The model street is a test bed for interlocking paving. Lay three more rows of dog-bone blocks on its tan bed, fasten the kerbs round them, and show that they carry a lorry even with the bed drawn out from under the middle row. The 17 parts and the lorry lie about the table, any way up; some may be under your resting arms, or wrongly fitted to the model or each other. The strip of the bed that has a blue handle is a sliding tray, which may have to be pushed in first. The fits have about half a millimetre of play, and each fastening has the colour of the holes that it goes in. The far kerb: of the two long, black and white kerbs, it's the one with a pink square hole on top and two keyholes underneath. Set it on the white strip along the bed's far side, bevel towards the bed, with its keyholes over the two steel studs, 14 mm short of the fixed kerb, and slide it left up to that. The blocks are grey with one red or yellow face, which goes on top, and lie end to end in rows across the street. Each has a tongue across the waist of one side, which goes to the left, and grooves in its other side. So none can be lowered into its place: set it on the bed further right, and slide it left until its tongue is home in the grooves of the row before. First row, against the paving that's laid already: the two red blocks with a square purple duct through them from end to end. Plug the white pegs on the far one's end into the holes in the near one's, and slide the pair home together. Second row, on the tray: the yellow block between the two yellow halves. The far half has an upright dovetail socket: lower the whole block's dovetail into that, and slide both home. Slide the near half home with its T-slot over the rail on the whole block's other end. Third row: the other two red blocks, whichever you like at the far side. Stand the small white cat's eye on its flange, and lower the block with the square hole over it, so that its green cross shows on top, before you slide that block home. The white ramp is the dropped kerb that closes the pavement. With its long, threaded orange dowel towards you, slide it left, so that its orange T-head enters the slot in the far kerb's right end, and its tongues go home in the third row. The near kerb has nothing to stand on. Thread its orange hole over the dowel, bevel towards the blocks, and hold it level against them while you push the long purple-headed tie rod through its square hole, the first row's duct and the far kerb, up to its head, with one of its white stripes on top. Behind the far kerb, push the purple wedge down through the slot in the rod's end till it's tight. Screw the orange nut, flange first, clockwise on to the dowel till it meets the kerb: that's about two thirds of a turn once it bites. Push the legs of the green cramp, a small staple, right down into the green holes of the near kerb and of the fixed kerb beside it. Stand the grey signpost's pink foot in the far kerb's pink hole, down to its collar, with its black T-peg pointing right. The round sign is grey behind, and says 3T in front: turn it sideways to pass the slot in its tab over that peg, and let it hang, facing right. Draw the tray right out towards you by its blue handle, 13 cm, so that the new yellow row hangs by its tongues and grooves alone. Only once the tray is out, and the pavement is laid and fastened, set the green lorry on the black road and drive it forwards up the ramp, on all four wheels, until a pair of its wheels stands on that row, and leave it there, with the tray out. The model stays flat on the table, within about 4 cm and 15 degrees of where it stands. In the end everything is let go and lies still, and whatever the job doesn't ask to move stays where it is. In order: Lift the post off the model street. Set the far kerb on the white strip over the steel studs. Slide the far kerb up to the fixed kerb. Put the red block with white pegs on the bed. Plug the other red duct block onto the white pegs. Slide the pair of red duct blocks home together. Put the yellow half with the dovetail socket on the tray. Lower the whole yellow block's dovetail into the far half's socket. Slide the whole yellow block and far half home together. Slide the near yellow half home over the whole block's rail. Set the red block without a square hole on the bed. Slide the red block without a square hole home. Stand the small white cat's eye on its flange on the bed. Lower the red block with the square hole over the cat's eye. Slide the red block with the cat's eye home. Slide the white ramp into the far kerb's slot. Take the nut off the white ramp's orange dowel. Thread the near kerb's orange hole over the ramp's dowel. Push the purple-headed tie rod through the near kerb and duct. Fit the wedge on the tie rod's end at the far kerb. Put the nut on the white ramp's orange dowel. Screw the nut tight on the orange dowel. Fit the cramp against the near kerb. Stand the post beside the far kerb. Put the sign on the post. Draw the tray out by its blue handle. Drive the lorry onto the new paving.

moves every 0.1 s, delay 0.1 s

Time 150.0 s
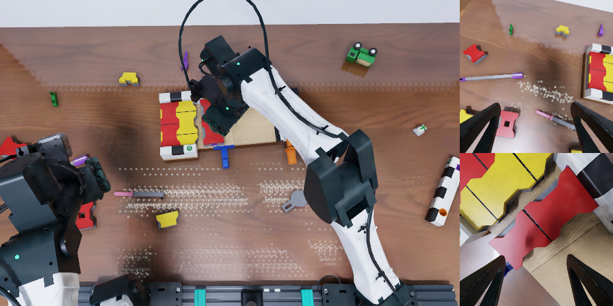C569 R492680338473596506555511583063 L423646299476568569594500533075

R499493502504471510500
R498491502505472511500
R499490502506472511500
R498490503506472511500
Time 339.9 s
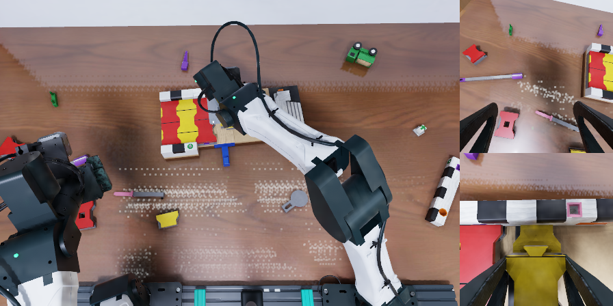C569 R496684351494585552599501511052 L423646300476569569594500533080

R501505498
R501505498
R501506498
R501506498
R501506498
R501505498
R501505498
R501505497
R502505497
R501505497
R502505497
R502505496
R502505496
R503505496
R502504496
R502504496
R502504496
R502504496
R502504496
R502504495
R502504495
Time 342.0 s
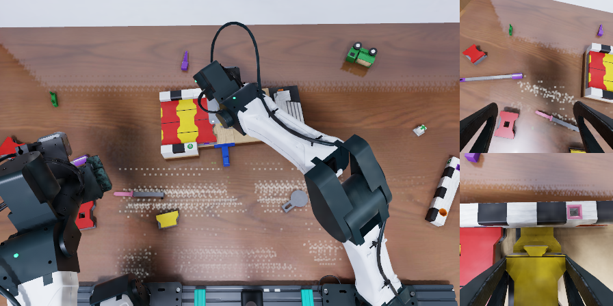C569 R496684352494584553599501510052 L423646300476569569594500533080

R502504495
R502504495
R502504494
R502504495
R502504495
R502504495
R502504495
R502504495
R502504495
R502504495
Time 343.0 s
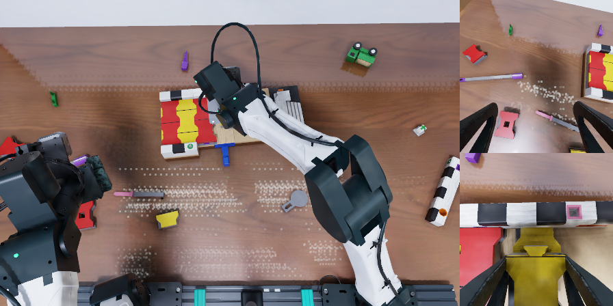C569 R496684352494584554599501510052 L423646300476569569594500533080

R501504496
R500504496
R500504497
R500504497
R500504497
R500504497
R500504497
R500504497
R500503497
R500503498
R500503498
R500503498
R499503498
R499503498
R500503498
R500503498
R500503498
R500503498
R500504497
R499504496498500501490
R499504496
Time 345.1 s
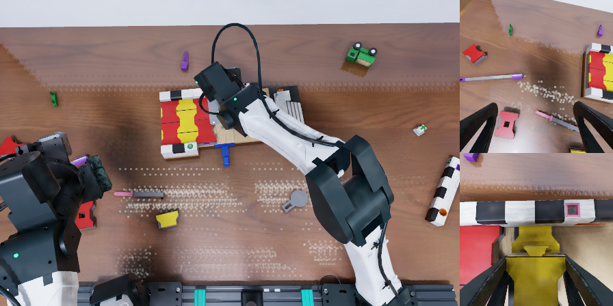C569 R497684351494584553599501510052 L423646300476569569594500533080

R499505496497500501490
R499505496497500501490
R499504497
R499504497
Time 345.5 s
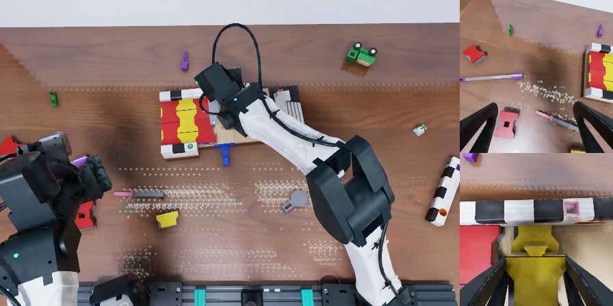C569 R497684351494584553600501509052 L423646300476569569594500533080

R499504497
R499504497
R499504497
R499504498
R499504498
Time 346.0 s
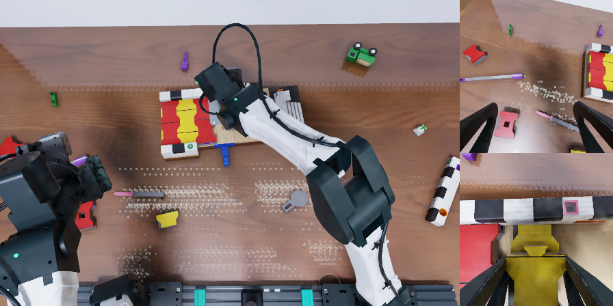C569 R497684351494585553600501509052 L423646300476569569594500533080

R499504498
R499504498
R499504498
R499504498
R499504498
R498504498
R497505497497499501490
R497505497
R497504498
R497504500
R497504500
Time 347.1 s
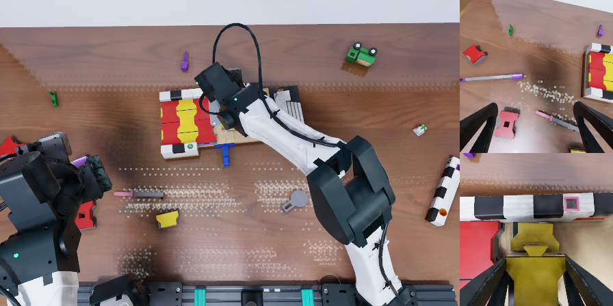C569 R497685350494585552600501509052 L423646300476569569594500533080

R497504500
R497504500
R497504500
R497504500
R497504500
R497504500
R497504500
R497504500
R497504500
R497504501
R497504501500499501490
R497504502
R497504502
R497504501
R497504501
R497504501
R497504502
R497504501
R497504501
R497504501
R497504501
R497504501
R498504501
R498504501
R497504501
R498504501
R497504502
R497504502500499501490
R497503503
R497503503501499501490
R497503503
R497504503
R497504502
R497504502
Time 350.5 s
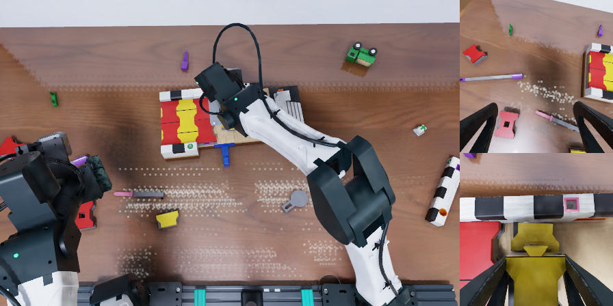C569 R497684350494585552600502509052 L423646300476569569594500533080

R497504502
R497504502
R497504502
R497504502
R497504502
R498504500
R500504499
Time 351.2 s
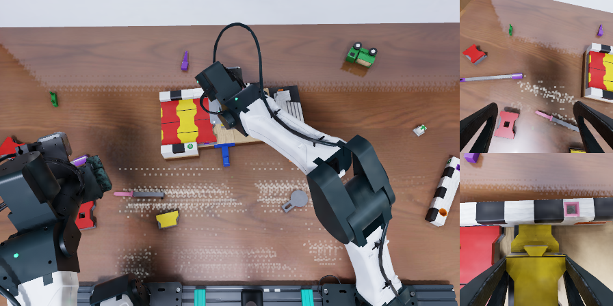C569 R497684351493584553600503509052 L423646300476569569594500533080

R500504499
R500504498
R499504498
R498504497498500501490
R498505497
R498504498
R498505498
R498504498
R498504498
R498504498
R498504498
R498504498
R498504498
R498504498
R498504498
R498504498
R498504498
R498505497
R498505497
R497505497
R497505496497500502490
R497505497497500502490
R497505496497500502490
R497505497497500502490
R497505497497500502490
R497505496497500502490
R496505496497499502490
R496505496497499502490
R497505497497500502490
R497505497497500502490
R496505497497500502490
R496505496497499502490
R497505496497499502490
R497505496497500502490
R496503496498500502490
R496501497498499502490
R496501497498500502490
R496501497498500502490
R496501497498500502490
R496501497498500502490
R496501497498500502490
R496501497498500502490
R496501497498500502490
R497501497498500502490
R497501497498500502490
R496501497498500502490
R496501497498500502490
R497501497498500502490
R496501497498500502490
R496500497498500503490
R496498497499500503490
R496498497499500503490
R496498497498500503490
R496498497498500503490
R496498497499500503490
R496498497499500503490
R496498497498500503490
R497498497498500503490
R496498497499499503490
R496498497499499503490
R496498497498499503490
R496498497498499503490
R496498497499499503490
R496498497499499503490
R497495497
R498493498500499502490
R497493497
R497493497
R498493498
R498493498
R498493498
R498493498
R498493498
R498493498
R498493498
R498493498
R498493498
R498493498
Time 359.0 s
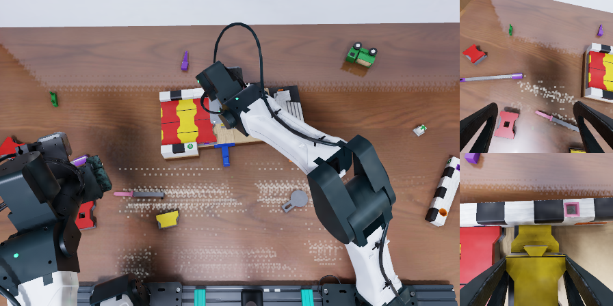C569 R497684351492585553600504509052 L423646300476568569594500533080

R498494499
R498493499
R498493500
R498494500
R498491500
R498488500
R497488500
R497488501
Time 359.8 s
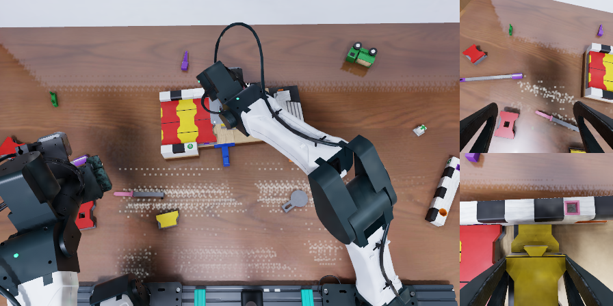C569 R497684351492585552599504510052 L423646300476568569594500533080

R497488502503500502490
R497488503503500502490
R497488502503500501490
R497488503503500501490
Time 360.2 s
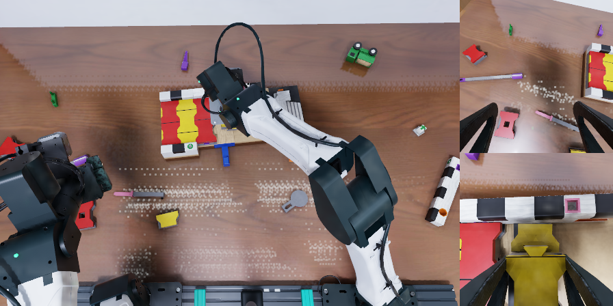C569 R497684350491585552599504510052 L423646300476568569594500533080

R497488503503500501490
R497488503503500501490
R498488503503501501490
R498488503503501501490
R498488503503500501490
R498488503
R498488503
R497485503503501502490
R497482503504501502490
R497483503504501502490
R497483503504500502490
R498483503504501502490
R498483503504501501490
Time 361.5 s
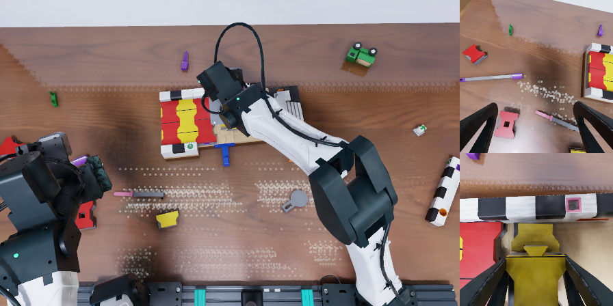C569 R497684350491585551599505510052 L423646300476568569594500533080

R498483504504501501490
R499483505504501501490
R499483505504501501490
R499483505504501501490
R498483505504501501490
R499483505504501501490
R499483505505501501490
R499483505505501501490
R499483505504501501490
R499480505505501501490
R498477506506501502490
R498477506506501502490
R499478506506501501490
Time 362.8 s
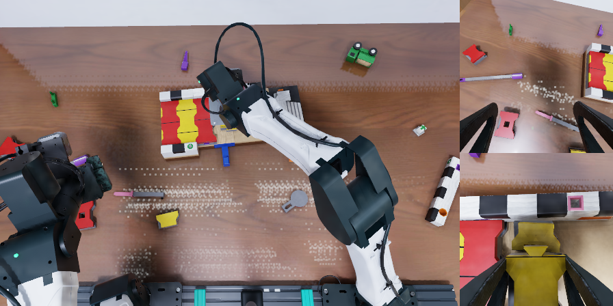C569 R496684350490586550599506511052 L423646300476568569594500533080

R499478506506502501490
R500478506506502501490
R500477507506502501490
R500477507506502501490
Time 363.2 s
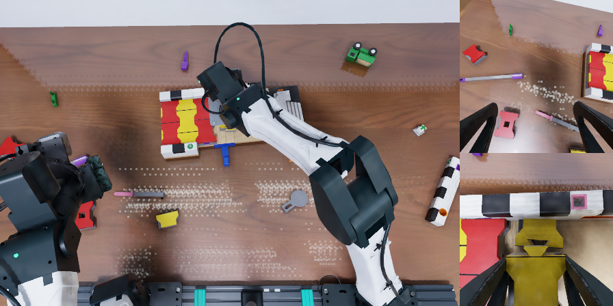C569 R496684349489586550599507511052 L423646300476568569594500533080

R500477507506502501490
R500477507506502501490
R500477507506502501490
R500478507506502501490
R500480506506502501490
R500485506505502500490
R501491505504502499490
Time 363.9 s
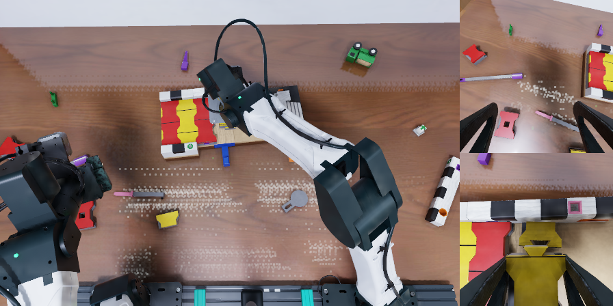C569 R496681350487585551599508511052 L423646300476568569594500533080

R501493505503502499490
R501493505503501499490
R501493505503501499490
R500493505504501499490
R500493505504501499490
R501493505503501499490
R501493505503501499490
R501493505504501499490
R500493505504501499490
R501493505503501499490
R500496504503502498490
R499498503502502497490
R499500503501503496490
R498501505501504495490
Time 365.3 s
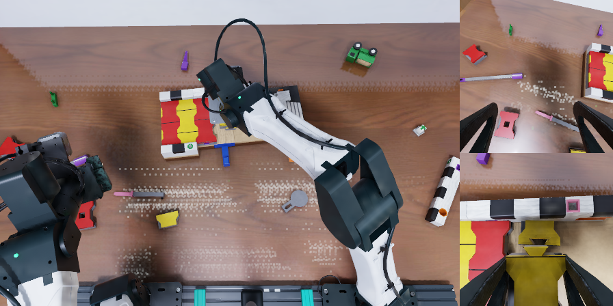C569 R496681349489585551599507510052 L423646300476568569594500533080

R498504507502504495490
R500512507501504494490
R502518505500503494490
R502519506499503495490
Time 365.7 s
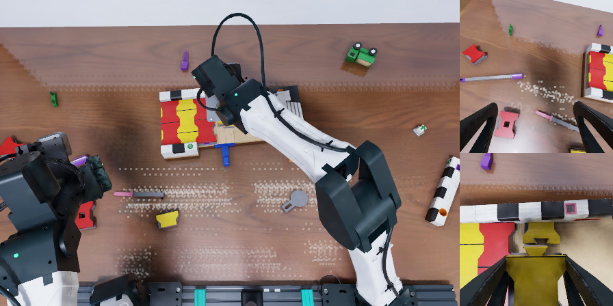C569 R495678349491585552599505509052 L423646300476568569594500533080

R501517505500502495490
R501515506500502496490
R501515506500502496490
R500515506500502496490
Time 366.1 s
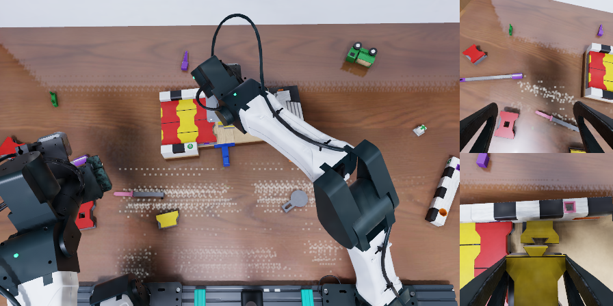C569 R496678349492585551600505508052 L423646300476568569594500533080

R500515506500502496490
R501516505500502496490
R501517505500501496490
R501517505500501496490
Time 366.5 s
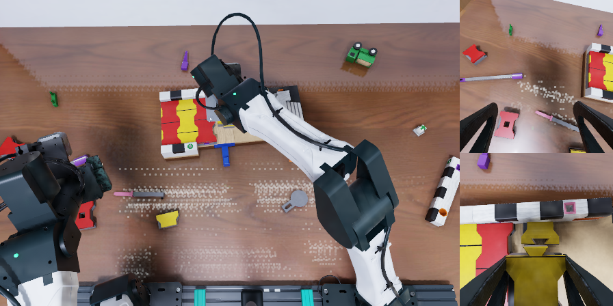C569 R495678349492585552600505507052 L423646300476568569594500533080

R501517505500501495490
R501517505500501495490
R501517505500501496490
R503518506500502496490
R505519507500502495490
R505520507500502495490
R506522507500502495490
R505522507500502495490
R506522506500502495490
R506522506499502495490
R506523505499502495490
R506523505499502495490
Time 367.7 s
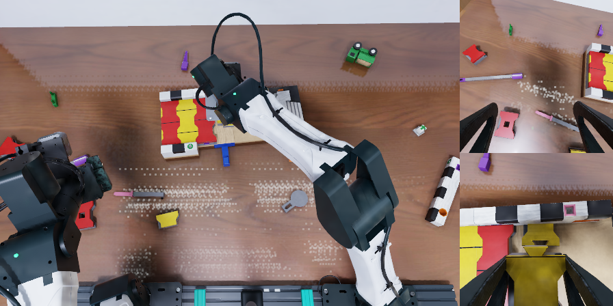C569 R495678349492585552600505507052 L423646300476568569594500533080

R506522505499502495490
R506523505499502495490
R506523505499502495490
R506523505499502495490
R506523505499502495490
R506523505499502495490
R506519504499502495490
R504510503500501497490
R502500503
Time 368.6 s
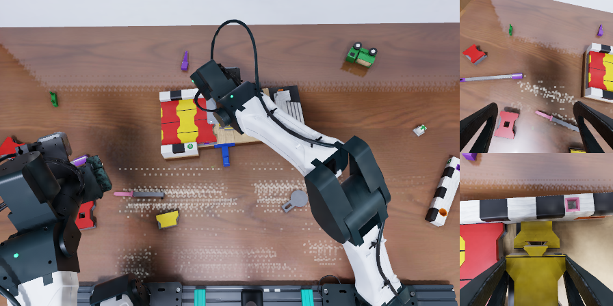C569 R496684350496586551600501506052 L423646300476568569594500533080

R501497503
R501497502
R500497502
R500497502
R500497502
R501497502
R501497502
R500498502
R500498501
R500497502
R499497502
R499497502
R499497502
R499497502
R499497502
R500497502
R500497502
R500497502
R499497502
R499497502
R499497502
R499497502
R499497502
R499498501
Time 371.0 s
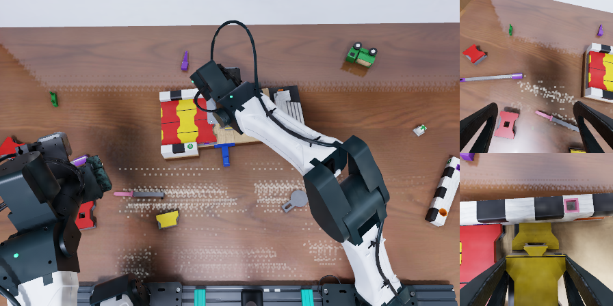C569 R496684350496586551600501506052 L423646300476568569594500533080

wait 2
R500500501
R500502500
R500503500
R500505500
R501506500
R501508498498500499490
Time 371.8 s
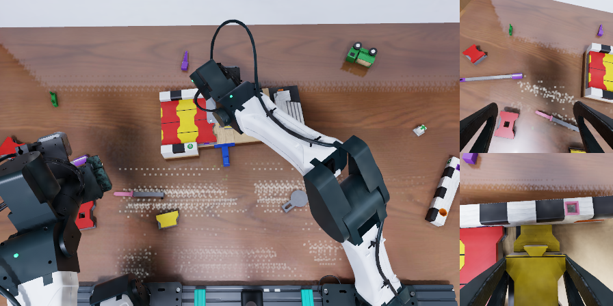C569 R496683351496585552600501506052 L423646300476568569594500533080

R502509497
R502508498
R501505498
R501503498
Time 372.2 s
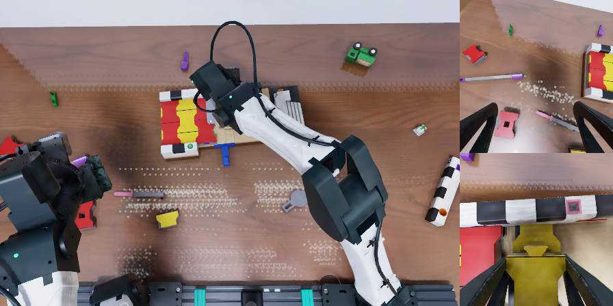C569 R496684351496586552600501506052 L423646300476568569594500533080

R501503499
R501503499
R501503499
R501503499
R501503499
R501502499
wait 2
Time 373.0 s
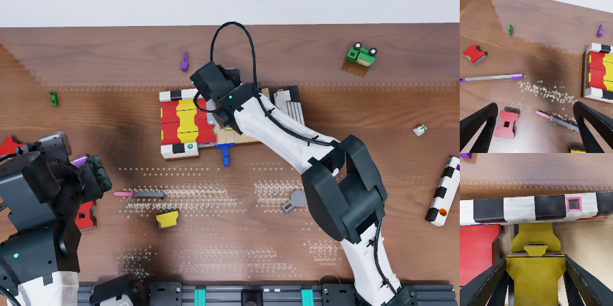C569 R496685350497586551600500506052 L423646300476568569594500533080

hold
R500502499
R500504499
R500506499499500499490
R501508499
R501507499
R500504499
hold
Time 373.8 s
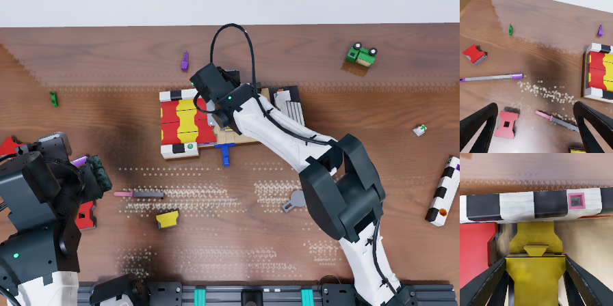C569 R497687350497586550600500506052 L423646300476568569594500533080

hold
R500503500500499500490
R500505501501498501490
R500507501501497501490
R503512498500496500490
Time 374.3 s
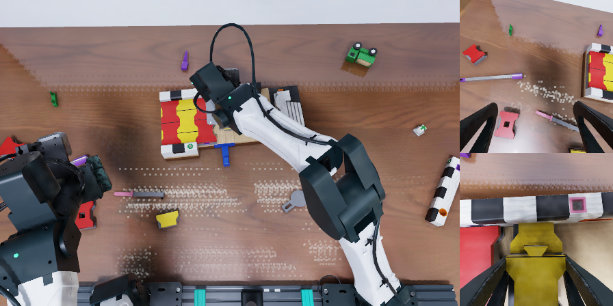C569 R496687351496586551600500506052 L423646300476568569594500533080

R503511499500496500490
R503511499500496500490
R504507499500497500490
R504506499
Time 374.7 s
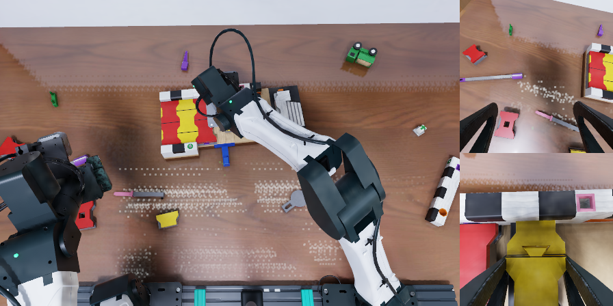C569 R496689351495585552600500509052 L423646300476568569594500533080

R504504498
R504503498
R504503498
R504503498
R504503498
